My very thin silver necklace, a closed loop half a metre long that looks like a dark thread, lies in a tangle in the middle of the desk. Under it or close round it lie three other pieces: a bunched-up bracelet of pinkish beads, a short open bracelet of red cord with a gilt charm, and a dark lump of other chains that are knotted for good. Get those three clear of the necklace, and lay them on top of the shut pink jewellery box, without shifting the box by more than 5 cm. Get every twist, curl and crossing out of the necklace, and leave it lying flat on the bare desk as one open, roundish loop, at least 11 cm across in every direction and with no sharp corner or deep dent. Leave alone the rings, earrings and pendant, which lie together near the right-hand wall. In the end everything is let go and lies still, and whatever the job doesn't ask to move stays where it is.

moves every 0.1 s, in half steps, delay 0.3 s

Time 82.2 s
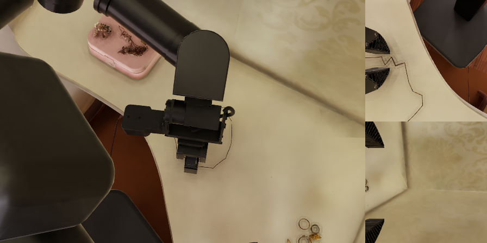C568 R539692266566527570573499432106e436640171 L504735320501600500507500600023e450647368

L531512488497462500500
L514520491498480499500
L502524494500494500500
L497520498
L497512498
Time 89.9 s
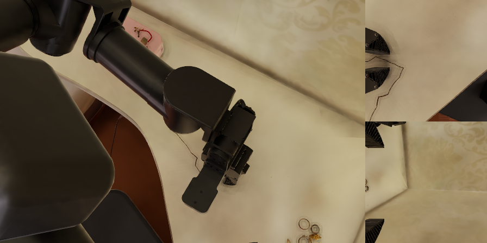C568 R539692266566527570573499432106e436640171 L516739313500600500414500551021e445663359

L496504499
L496504499
L496504499
L496504499
L496504499
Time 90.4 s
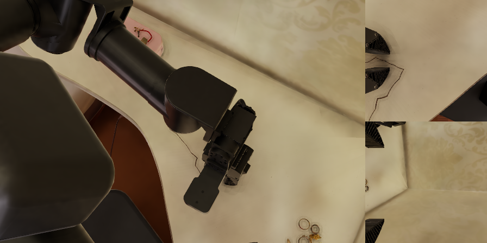C568 R539692266566527570573499432106e436640171 L517740313501600499414501550022e445662360

L496504499
L496504499
L496506499502500501478
L496506499502500501478
L497506498500500500486
L498500499
L505492496500496500500
L514486495500494500500
L525486489500490500500
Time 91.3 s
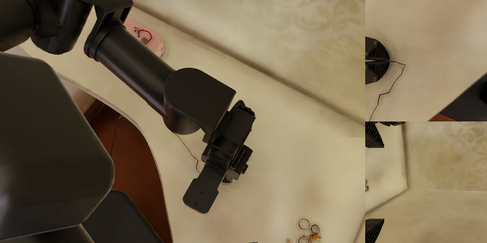C568 R539692266566527570573499432106e436640171 L516740313500600500414500550001e446662359

L531490491500488500500
L535494489498488499500e529490487
L534496490498486499500e531490485
L535496493501486498500
L533496489501488498500
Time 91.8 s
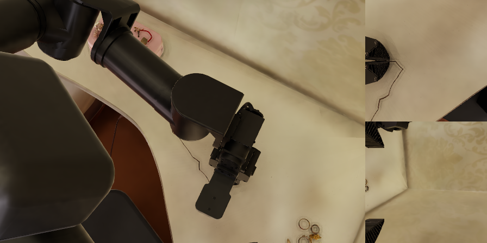C568 R539692266566527570573499432106e436640171 L521739310499600500409499542001e449662356

L529498491501490498500
L525498493498492499500
L515498496
L507496497
L504496498e505492504
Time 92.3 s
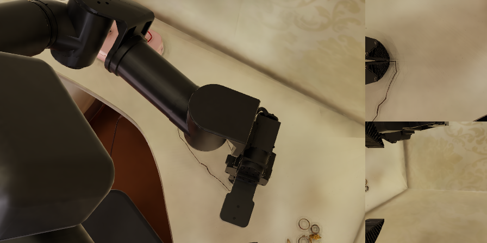C568 R539692266566527570573499432106e436640171 L528739309499600500406499533001e455662352

L504496498e506492505
L504496501
L504496501
L503496500
hold
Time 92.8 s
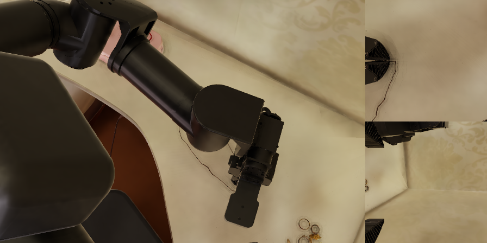C568 R539692266566527570573499432106e436640171 L528739308499600500405499533001e456661352

hold
hold
hold
hold
hold
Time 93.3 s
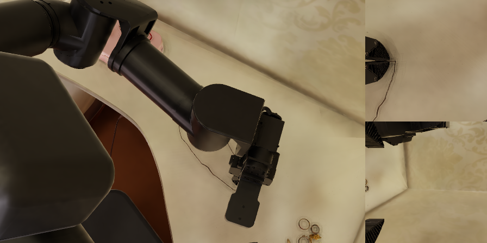C568 R539692266566527570573499432106e436640171 L528738308500600500405500532001e455660354

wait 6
L479500519501518498500
L457500535501538498500
L446502547502544501500
L448500544502546501500
L477498552502526501500
L504498560500506500500
L512498538
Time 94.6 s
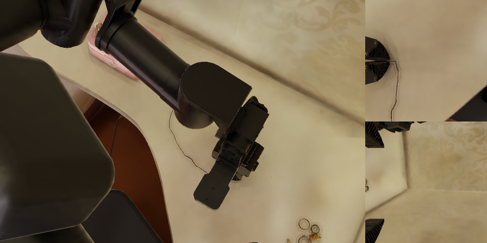C568 R539692266566527570573499432106e436640171 L519738316500600500419500559001e450657361

L505498516
hold
hold
hold
hold
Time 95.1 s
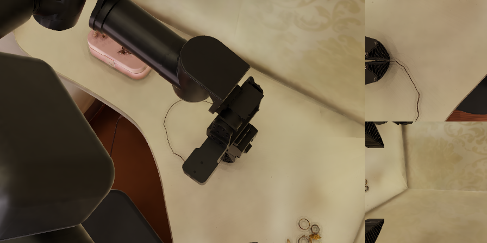C568 R539692266566527570573499432106e436640171 L519738324500600500421500561001e447653366

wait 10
L500500500500500500530
L500500500500500500530
L500494500500500500523
L500488500500500500508
L489472505
L477460511501496498500
L453448520501492498500
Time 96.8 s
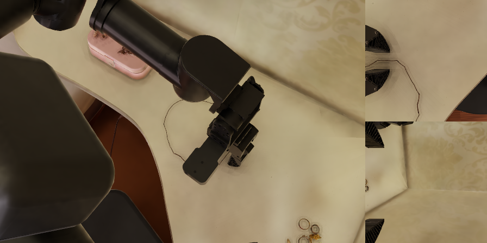C568 R539692266566527570573499432106e436640171 L519737323500600500421500562029e445653367

L431444527500492500500
L415442532500490500500
L408440532500488500500
L412446530498488499500
L420450528498488499500
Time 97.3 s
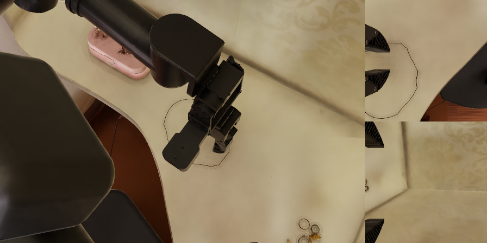C568 R539692266566527570573499432106e436640171 L506724329500600501417499556029e434649374

L443466520500492500500
L465478511
L482492504
L493498503e496488505
Le502492504
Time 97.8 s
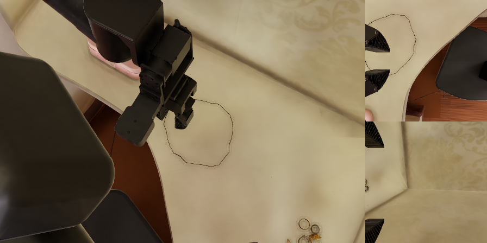C568 R539692266566527570573499432106e436640171 L489713336501600501413500550029e417643381

hold
hold
hold
hold
hold
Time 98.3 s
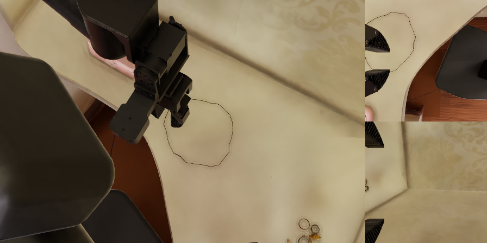C568 R539692266566527570573499432106e436640171 L488713336500600501413500550029e415642382

hold
hold
hold
hold
hold
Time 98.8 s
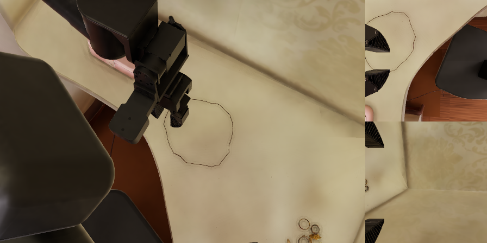C568 R539692266566527570573499432106e436640171 L488713336500600501413500550029e415642382

hold
hold
hold
hold
hold
